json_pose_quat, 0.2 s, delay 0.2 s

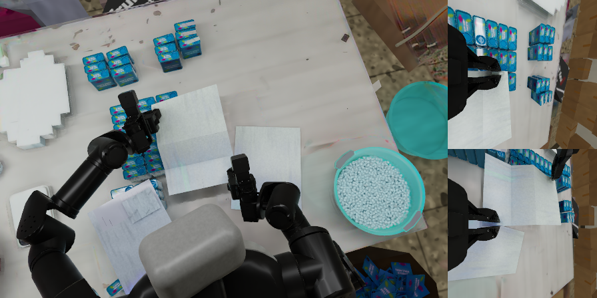R 304 -148 169, 55 -1 -83, -2 -100 0, 9. L 578 86 162, 58 -16 -80, -4 -99 16, 9. Camera 141 -68 1335, 20 -5 -98, -25 -97 0
{"right": {"position": [0.304, -0.148, 0.169], "rotation": [0.001, 0.957, -0.010, 0.288], "gripper": 0.009}, "left": {"position": [0.578, 0.086, 0.162], "rotation": [0.084, 0.949, 0.006, 0.304], "gripper": 0.009}}

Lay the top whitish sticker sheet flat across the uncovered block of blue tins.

{"right": {"position": [0.315, -0.125, 0.168], "rotation": [-0.001, 0.957, -0.002, 0.288], "gripper": 0.000}, "left": {"position": [0.590, 0.112, 0.161], "rotation": [0.083, 0.949, 0.008, 0.305], "gripper": 0.000}}
